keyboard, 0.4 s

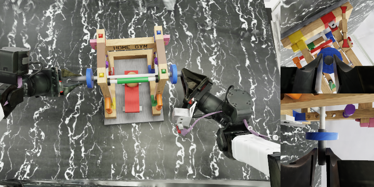R 139 669 298, -76 17 63, -1 -97 26, 16. L -180 669 288, 47 75 46, -5 -50 87, 16. Camera 803, 2 94 34, 100 -2 0

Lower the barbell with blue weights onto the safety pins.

R> r1 e1 x16 L> f2 x15
